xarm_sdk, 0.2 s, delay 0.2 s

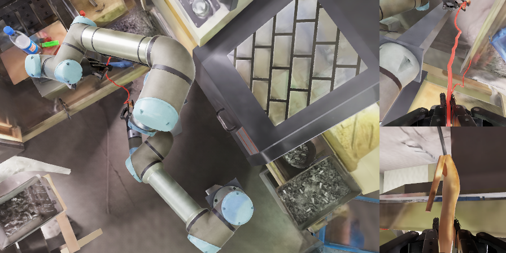R -157 431 33, 35 92 -19, -93 36 4, 21. L -140 456 519, 63 -8 -77, -20 94 -26, 6. Camera -91 -95 1730, 9 14 -99, 85 -53 0
right.set_servo_cartesian([-156.7, 431.2, 32.7, 169.3, 78.9, -121.6])
right.set_gripper_position(206)
left.set_servo_cartesian([-139.8, 455.8, 519.5, -161.3, 35.3, -156.7])
left.set_gripper_position(57)

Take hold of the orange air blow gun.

right.set_servo_cartesian([-172.2, 419.6, 34.6, 138.8, 76.4, -151.1])
right.set_gripper_position(0)
left.set_servo_cartesian([-136.6, 460.6, 513.3, -160.3, 32.4, -159.8])
left.set_gripper_position(444)
